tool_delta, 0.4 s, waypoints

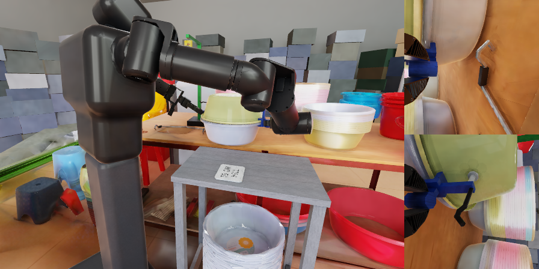R 343 226 997, -7 24 97, 100 0 7, 24. L -4 220 1289, 84 53 10, -11 -1 99, 24. Camera 360, 0 28 96, 100 0 0

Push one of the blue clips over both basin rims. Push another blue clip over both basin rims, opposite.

R500497500502500500476 L500494500503500500476
